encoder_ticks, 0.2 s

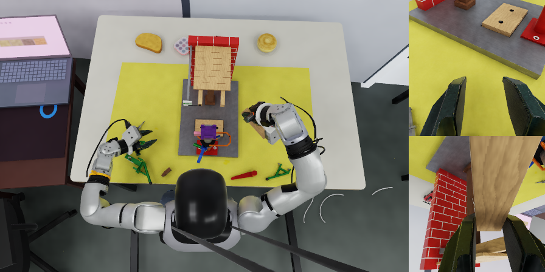R joints -143 -76 100 11 -87 -78 -38, 303 -138 267, 40 38 -84, -66 75 3, 22. L joints -14 72 -15 5 -51 1 -53, 286 181 78, 46 -78 -43, -86 -51 1, 34. Camera -5 0 1024, 30 -1 -96, 0 -100 1
422,1182,3185,2171,1059,1162,1621,22,1891,2866,1877,2102,1470,2061,1448,34

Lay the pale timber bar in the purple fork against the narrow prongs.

395,1222,3169,2128,1002,1203,1511,0,1891,2866,1877,2102,1470,2061,1448,33
